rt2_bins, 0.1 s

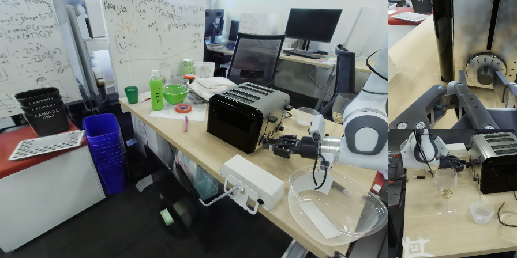R 523 -74 47, 92 26 -30, 26 -96 -4, 39. Camera 263 514 468, 65 -54 -54, -63 -78 3

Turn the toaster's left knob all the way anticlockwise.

0 129 128 128 157 140 123 141
